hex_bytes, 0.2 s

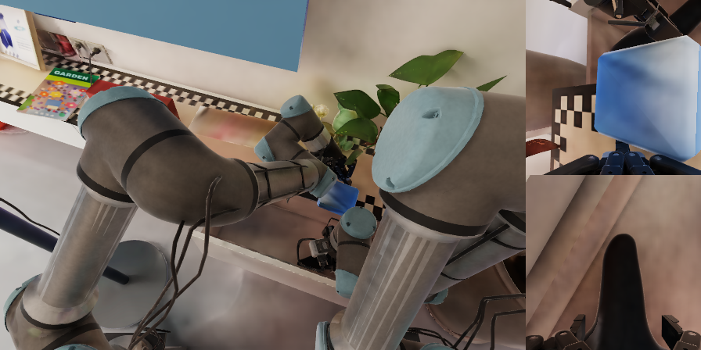R 222 886 227, 0 100 0, -18 0 98, 80. L 273 734 422, 61 72 -32, -68 69 25, 0. Camera 1018, 1 85 52, 100 -1 0

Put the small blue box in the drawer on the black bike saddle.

80080080080080080015A8147FB80780D8347F3FF0
